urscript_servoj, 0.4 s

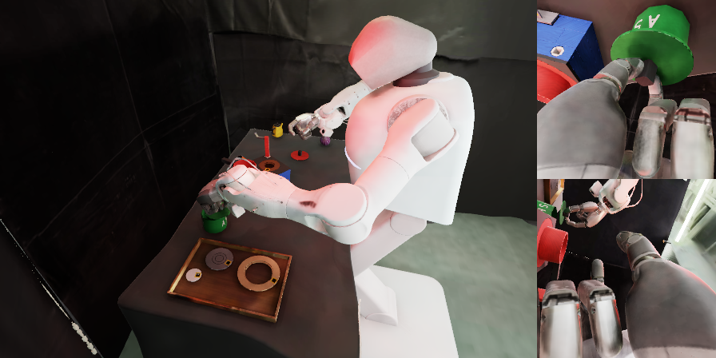R joints 74 -79 -13 113 -34 -8 23, 375 -140 221, -3 99 -11, -94 1 33, 34, tips -47 -73 198, -44 -116 198, -24 -78 95, -3 -79 90, 15 -86 80. L joints 54 -50 33 78 -103 20 -14, 565 260 102, 10 -25 -96, 96 27 3, 13, tips -43 83 192, -44 107 193, -26 77 97, -6 78 92, 12 85 81. Camera 159 968 784, 24 -78 -58, -95 -30 0
servoj([1.2900, -1.3780, -0.2271, 1.9662, -0.5863, -0.1321, 0.3932]) # right
rq_move(164) # right
set_thumb([-0.047, -0.073, 0.198]) # right
set_index([-0.044, -0.116, 0.198]) # right
set_middle([-0.024, -0.078, 0.095]) # right
set_ring([-0.003, -0.079, 0.090]) # right
set_little([0.015, -0.086, 0.080]) # right
servoj([0.9381, -0.8675, 0.5831, 1.3612, -1.8057, 0.3415, -0.2506]) # left
rq_move(219) # left
set_thumb([-0.043, 0.083, 0.192]) # left
set_index([-0.044, 0.107, 0.193]) # left
set_middle([-0.026, 0.077, 0.097]) # left
set_ring([-0.006, 0.078, 0.092]) # left
set_little([0.012, 0.085, 0.081]) # left

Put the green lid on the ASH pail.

rq_move(159) # right
set_thumb([-0.046, -0.074, 0.198]) # right
set_index([-0.044, -0.115, 0.198]) # right
servoj([0.9997, -0.7653, 0.5622, 1.2458, -1.8297, 0.3473, -0.2661]) # left
rq_move(255) # left
set_thumb([-0.043, 0.083, 0.193]) # left
set_ring([-0.006, 0.079, 0.092]) # left
